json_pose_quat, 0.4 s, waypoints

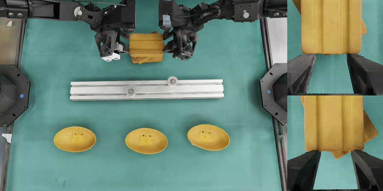R 156 -67 82, 0 51 -86, 100 -2 -1, 38. L 157 56 81, -1 -51 -86, -100 2 -1, 38. Camera -130 0 681, 20 0 -98, 0 -100 -1
{"right": {"position": [0.156, -0.067, 0.082], "rotation": [0.191, -0.688, -0.674, -0.187], "gripper": 0.038}, "left": {"position": [0.157, 0.056, 0.081], "rotation": [0.187, 0.674, -0.690, 0.187], "gripper": 0.038}}

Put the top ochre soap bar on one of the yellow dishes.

{"right": {"position": [0.148, -0.051, 0.129], "rotation": [0.206, -0.676, -0.673, -0.220]}, "left": {"position": [0.147, 0.039, 0.126], "rotation": [0.207, 0.657, -0.692, 0.216]}}
